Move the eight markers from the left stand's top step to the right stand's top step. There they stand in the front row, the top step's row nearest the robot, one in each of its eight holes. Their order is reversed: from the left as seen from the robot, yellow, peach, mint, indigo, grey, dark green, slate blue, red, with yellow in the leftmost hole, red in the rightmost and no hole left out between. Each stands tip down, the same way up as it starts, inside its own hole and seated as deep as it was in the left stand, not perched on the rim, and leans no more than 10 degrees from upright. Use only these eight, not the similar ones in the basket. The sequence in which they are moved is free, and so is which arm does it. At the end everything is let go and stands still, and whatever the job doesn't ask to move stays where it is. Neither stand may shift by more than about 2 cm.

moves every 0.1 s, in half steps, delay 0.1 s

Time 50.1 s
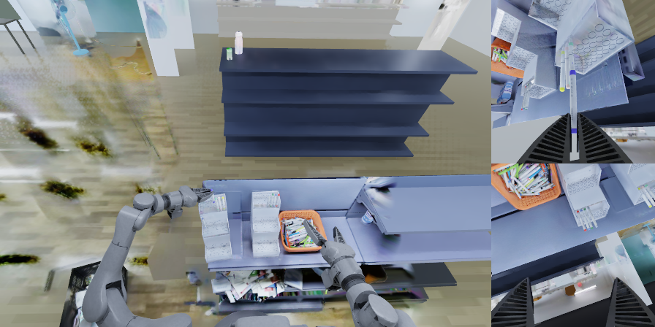C546 R573694360493536593405468505118e639709243 L462722417563549559432499573008e387703292

L541508472
L579508490498504500500
L606506507500506500500e519506559
L633494514500508498500e530500582
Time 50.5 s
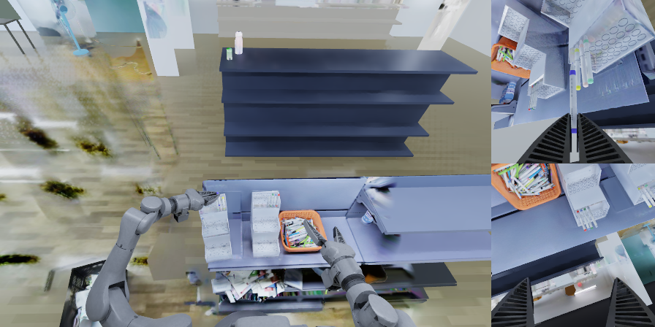C546 R573694360493536593405468505118e639709243 L473724414563551558432500574008e388705295

L639480523504508500500
L649482521504510500500
L653486517502512498500
L645492519500510498500e562486585
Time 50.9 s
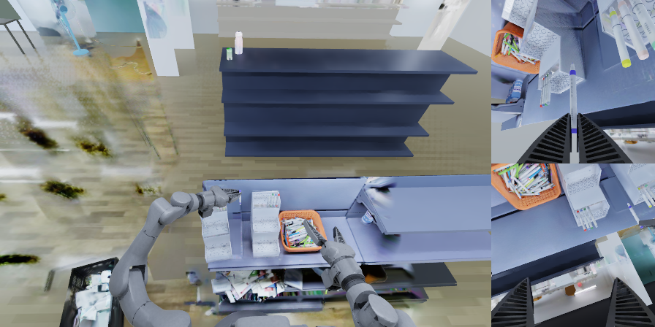C546 R573694360493536593405468505118e639709243 L500724419566551555436499577008e397707313

L635494525500508498500e560472577
L604484535
L584488534
L553496529
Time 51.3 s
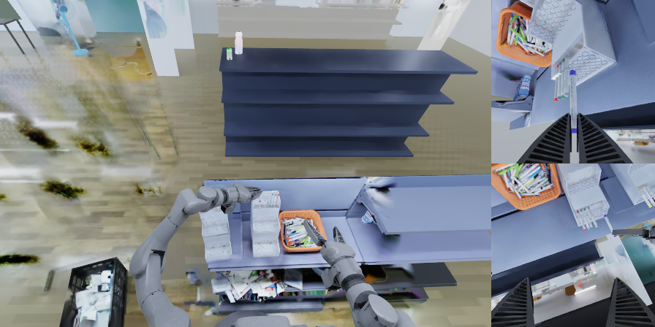C546 R573694360493536593405468505118e639709243 L524726423569551552440500580008e408705327

L533496520e513470517
L513496513e500472506
L497484512
L496490506
